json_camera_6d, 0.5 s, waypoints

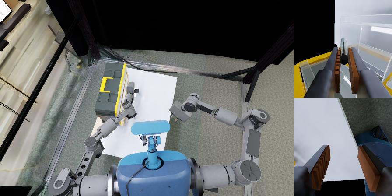R 197 145 1188, -27 51 82, 77 62 -13, 30. L -114 -87 1304, 6 -44 90, -5 89 44, 8. Camera 1284, -1 -45 -89
{"right": {"position": [0.197, 0.145, 1.188], "rotation": [0.573, -0.600, 0.558, 0.774, 0.619, -0.130], "gripper": 0.030}, "left": {"position": [-0.114, -0.087, 1.304], "rotation": [0.997, 0.073, -0.027, -0.054, 0.895, 0.443], "gripper": 0.008}}

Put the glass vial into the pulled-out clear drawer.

{"right": {"position": [0.197, 0.145, 1.188], "rotation": [0.573, -0.600, 0.558, 0.774, 0.620, -0.129], "gripper": 0.030}, "left": {"position": [-0.116, -0.075, 1.326], "rotation": [0.997, 0.076, -0.027, -0.057, 0.895, 0.443], "gripper": 0.003}}
